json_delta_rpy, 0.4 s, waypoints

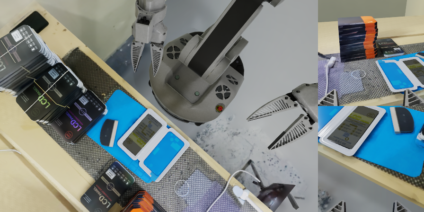R 376 -104 69, 50 27 -82, 46 -89 -1, 59. L 326 284 179, 87 -24 -43, -26 -96 0, 82. Base. Camera 523 86 702, -13 -11 -99, -66 75 0

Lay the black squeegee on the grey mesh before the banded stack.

{"right": {"position": {"x": 0.0, "y": -0.2, "z": 0.0}, "grip": 0.50}, "left": {"position": {"x": 0.2, "y": 0.1, "z": 0.1}, "rotation": {"roll": 0.0, "pitch": -0.1, "yaw": 0.1}, "grip": 0.70}, "base": {"forward": 19.9, "left": 1.4, "turn_left": 0.0}}
